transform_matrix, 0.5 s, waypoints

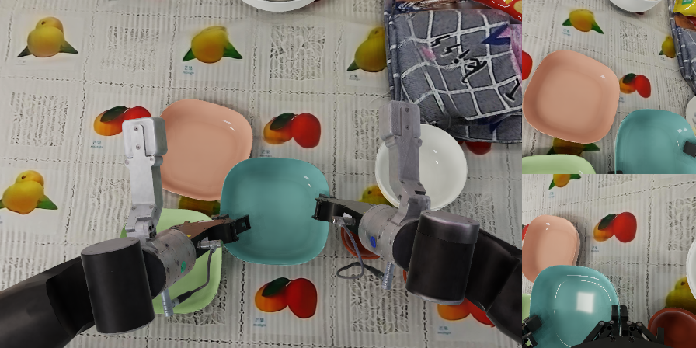R 397 -99 82, 42 37 -83, 3 -92 -40, 2. L 365 41 85, 45 -33 -83, 3 -92 39, 2. Camera 172 -17 981, 28 1 -96, 3 -100 0
right matrix: 0.907 0.027 0.421 0.397 -0.145 -0.918 0.370 -0.099 0.397 -0.396 -0.828 0.082; gripper: 0.002
left matrix: 0.893 0.031 0.448 0.365 0.199 -0.922 -0.332 0.041 0.403 0.385 -0.830 0.085; gripper: 0.002

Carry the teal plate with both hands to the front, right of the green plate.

right matrix: 0.917 0.127 0.379 0.337 -0.044 -0.910 0.412 -0.113 0.398 -0.394 -0.829 0.070; gripper: 0.000
left matrix: 0.872 0.121 0.475 0.289 0.283 -0.915 -0.287 0.023 0.400 0.384 -0.832 0.072; gripper: 0.000
